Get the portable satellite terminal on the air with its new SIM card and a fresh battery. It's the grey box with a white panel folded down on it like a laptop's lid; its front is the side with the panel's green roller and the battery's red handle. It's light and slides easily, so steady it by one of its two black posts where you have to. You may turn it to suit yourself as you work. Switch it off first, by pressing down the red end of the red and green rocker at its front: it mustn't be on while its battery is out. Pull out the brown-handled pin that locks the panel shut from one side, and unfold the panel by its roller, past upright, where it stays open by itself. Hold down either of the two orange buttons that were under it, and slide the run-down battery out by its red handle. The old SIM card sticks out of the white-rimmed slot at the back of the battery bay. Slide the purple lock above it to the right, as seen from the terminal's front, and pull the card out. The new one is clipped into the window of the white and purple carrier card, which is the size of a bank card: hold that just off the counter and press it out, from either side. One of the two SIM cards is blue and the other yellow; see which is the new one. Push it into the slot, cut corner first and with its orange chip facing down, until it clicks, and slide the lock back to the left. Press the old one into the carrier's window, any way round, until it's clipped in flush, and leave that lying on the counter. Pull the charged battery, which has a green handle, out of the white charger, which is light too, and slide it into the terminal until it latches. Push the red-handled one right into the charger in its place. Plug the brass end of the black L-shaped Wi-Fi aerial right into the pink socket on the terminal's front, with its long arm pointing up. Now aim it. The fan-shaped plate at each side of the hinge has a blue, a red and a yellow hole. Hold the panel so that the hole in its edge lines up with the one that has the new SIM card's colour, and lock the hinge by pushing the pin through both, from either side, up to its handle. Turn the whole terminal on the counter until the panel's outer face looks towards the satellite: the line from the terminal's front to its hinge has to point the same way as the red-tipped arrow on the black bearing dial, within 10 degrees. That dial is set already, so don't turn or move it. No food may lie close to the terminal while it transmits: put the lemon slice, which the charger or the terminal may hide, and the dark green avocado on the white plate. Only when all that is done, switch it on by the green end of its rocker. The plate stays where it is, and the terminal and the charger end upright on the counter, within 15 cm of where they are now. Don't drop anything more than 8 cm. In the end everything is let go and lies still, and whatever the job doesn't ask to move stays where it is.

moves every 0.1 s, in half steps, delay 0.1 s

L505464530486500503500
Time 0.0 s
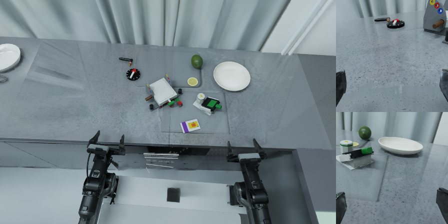C562 R580699326496514599599486506099 L440701334511520597599508487099

L511428559470500507500
L517408581474500506500
L522402591484500503500
L523424588486500503500
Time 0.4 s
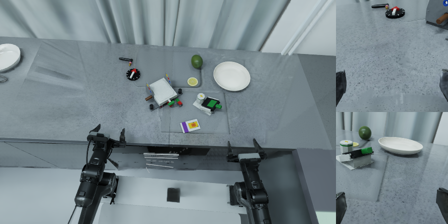C562 R580699326496514599599486506099 L440697340510537592599508486099

L520440567494500502500
L514414547498500502500
L511390533
L533386529500504502489
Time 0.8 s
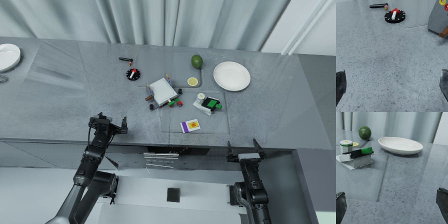C562 R580699326496514599599486506099 L442690351509546588599508486099

L555402528498506500489
L573438528496506498481
L575460530498504500486
L577474530500502500493
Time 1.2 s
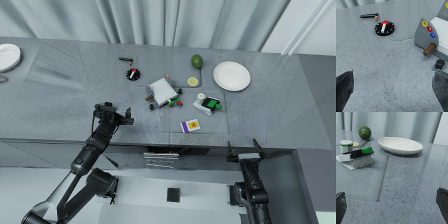C562 R580699326496514599599486506099 L451678355513550586598507481083

L554472524
L552470524504500502484
L556466527502500502484
L567466531502502502492
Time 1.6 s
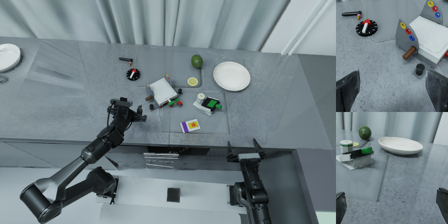C562 R580699326496514599599486506099 L465681360517554582597504477065

L546464524
L544468524504500502485
L549470528502500502484
L561472531502500502491
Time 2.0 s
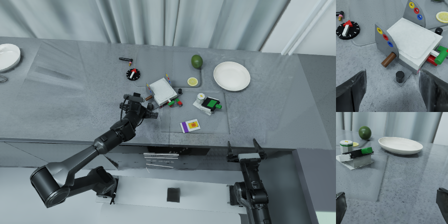C562 R580699326496514599599486506099 L477682363520558579596503473050

L542468523
L542472521504498502485
L544474524504500502485
L557476529504502502492
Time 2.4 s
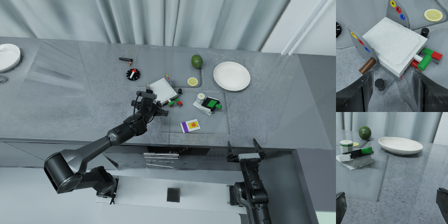C562 R580699326496514599599486506099 L488685367522562576596502470035

L540468523506500499500
L546464522506500498486
L554460526506500496486
L567462529506502496492
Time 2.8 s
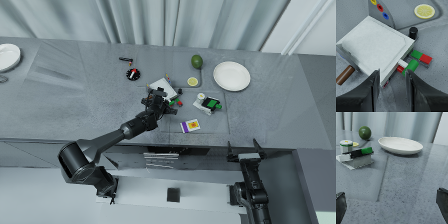C562 R580699326496514599599486506099 L498690371523565572595502468021

L550458522508502497500
L544468518508502497489
L544478520508504495489
L548486522506504496500
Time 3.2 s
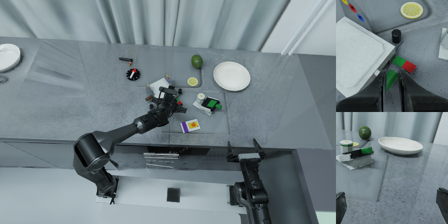C562 R580699326496514599599486506099 L508695374524568569594501466007

L536474517508502495500
L523470512511500493496
L511466509513498493500
L507464511513498493500
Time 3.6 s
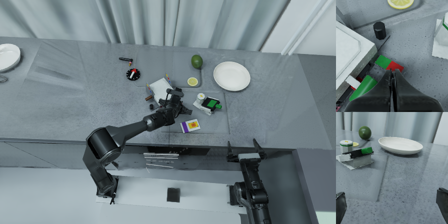C562 R580699326496514599599486506099 L514703376526570566593501463000

L503462510514498497500
L497458508514498497500
L493454507516498497500
L491450507516498497500
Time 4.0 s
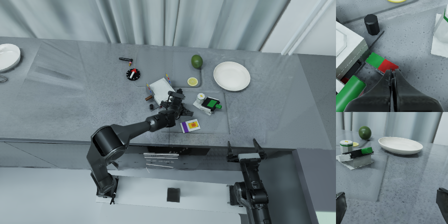C562 R580699326496514599599486506099 L517708376527570566593498463000

L491448509516496497500
L491446511516496497500
L489448511516496499500
L489448511514496499500
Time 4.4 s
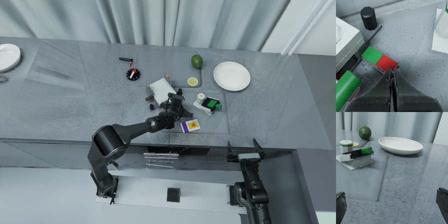C562 R580699326496514599599486506099 L517712376528570566593498462000

L489442511516496499500
L487438511516494499500
L487436511516494499500
L487436511514494499500
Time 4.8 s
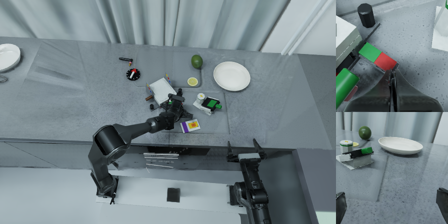C562 R580699326496514599599486506099 L517712376529570566592497462000

L487436511514494501500
L487436511514496501500
L487440511514494499500
L489448511512494499500
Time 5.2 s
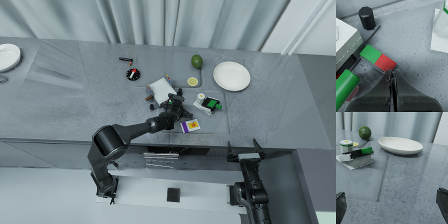C562 R580699326496514599599486506099 L517710376529568567592498462000

L493468507508496499500
L496486504
L498496502
hold
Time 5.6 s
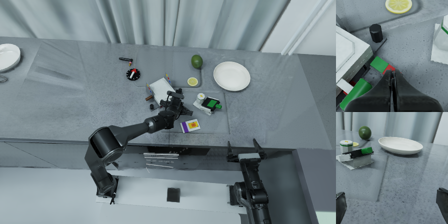C562 R580699326496514599599486506099 L516705377528565570593499463000

hold
L505510508500498498500
L507516513
L509524517500496500500
L507524513
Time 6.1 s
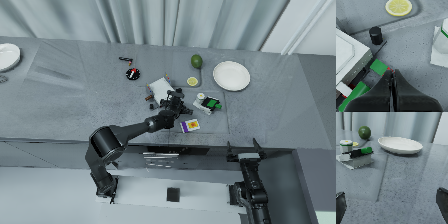C562 R580699326496514599599486506099 L517705378528564571593499464000

L503524510
L500524504
L500524504
L500528502
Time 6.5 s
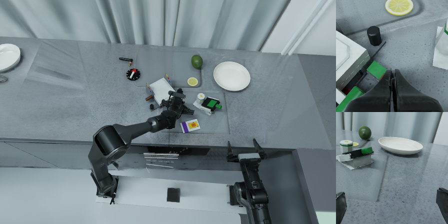C562 R580699326496514599599486506099 L517707379527564572594500465000

L498532500
L498532498
L496528498
L494524499
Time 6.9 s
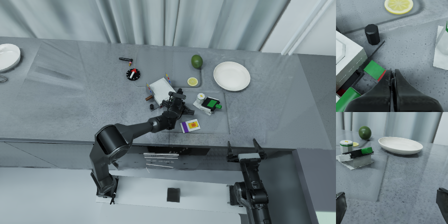C562 R580699326496514599599486506099 L518709380528564572594499465000

L494520499
L494520499
L494520499
L494520499
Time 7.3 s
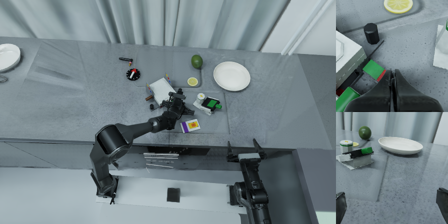C562 R580699326496514599599486506099 L518709380528563572594499465000

L494516499
L494508501
L496508500
L498506498
L498506498
L498506498
L498506498
L498506498
L498506498
L498504498
L498504498
L498504498
L498504498
L498504498
L498504498
L498504500
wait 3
L498488496
L496472494
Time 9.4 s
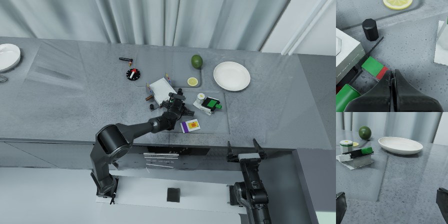C562 R580699326496514599599486506099 L518711379528564571593499464000

L497462488498502500514
L499450486498504500506
L508446479496518504507
L522444470497530506500
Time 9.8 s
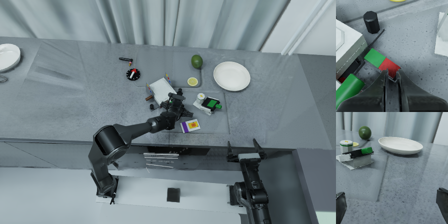C562 R580699326496514599599486506099 L516711376527569567593501463007

L535444465495540508514
L541444464495544506510
L545444464494546504514
L549444464494548502510
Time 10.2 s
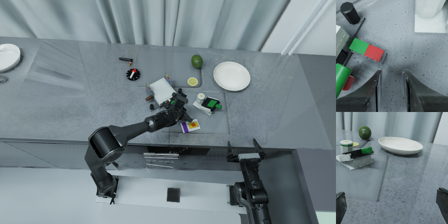C562 R580699326496514599599486506099 L518709369531578555583506445021

L549444464494546501512
L551442464494546501508
L553442465494546499511
L553446465494546499507
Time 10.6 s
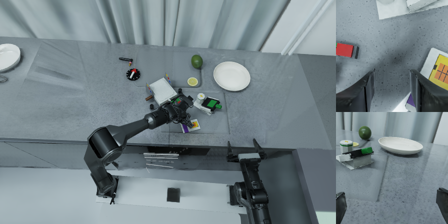C562 R580699326496514599599486506099 L522708361535586538566506425036

L551458468494544499512
L551466468494542499509
L548472472496536496514
L546476478496530494510
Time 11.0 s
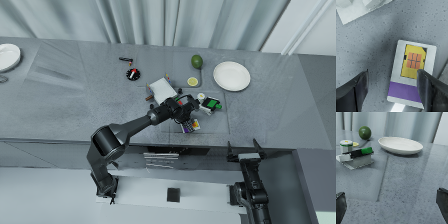C562 R580699326496514599599486506099 L526707355536591522544504410052

L541482485497522492513
L539484491499516490509
L536484493501510488505
L536480495501508486500
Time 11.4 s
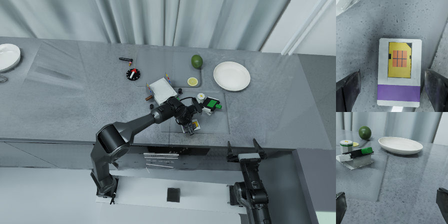C562 R580699326496514599599486506099 L528710352534593513533501406066

L536478495503506486500
L536480495501506486500
L536482495501506486500
L536480495501506486500
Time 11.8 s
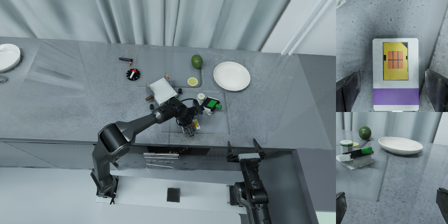C562 R580699326496514599599486506099 L528712351534594511529501404067

L534474497503502486500
L532468499503500486500
L532466501503498486500
L530466501503498484500
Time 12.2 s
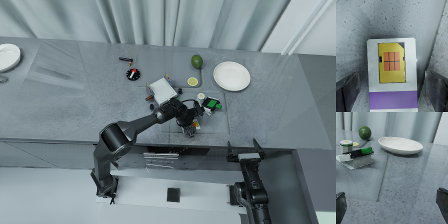C562 R580699326496514599599486506099 L529714350533594508526500403067

L530464501503498484500
L526468502503498486500
L520472504505500490500
L512480503503500492500
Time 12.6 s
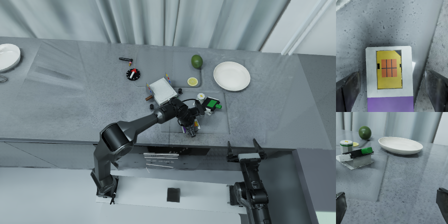C562 R580699326496514599599486506099 L531712350536593508526498403067

L506486503
L502492502
hold
hold
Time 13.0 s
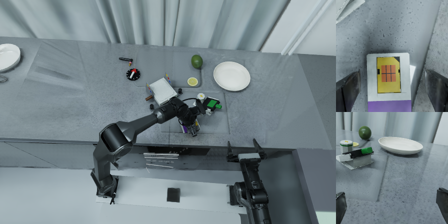C562 R580699326496514599599486506099 L533710350539592509526498404067

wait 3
L503510508
L507516511500498500500
L509520513
L507522511
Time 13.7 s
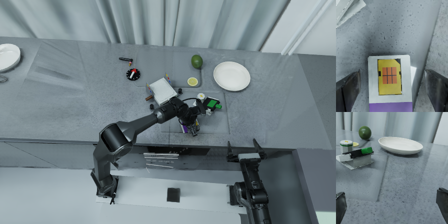C562 R580699326496514599599486506099 L533710350540591510526499403067

L503518508
L501512506
L500514504
L500520504
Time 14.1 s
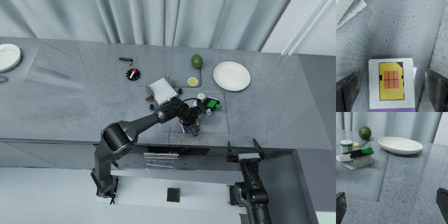C562 R580699326496514599599486506099 L534711351540591510526499403067

L500522504
L498526502
L496532500
L496530500
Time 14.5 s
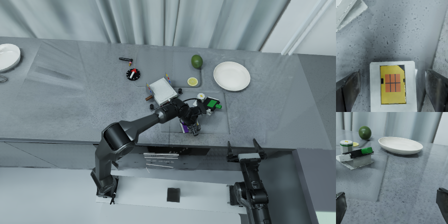C562 R580699326496514599599486506099 L535712352541591511526500403067

L496524500
L496518500
L496516498
L496516498
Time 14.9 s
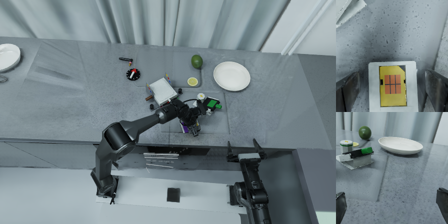C562 R580699326496514599599486506099 L535714352541591511526500403067

L496516500
L496514500
L496510500
L498506498
L498504498
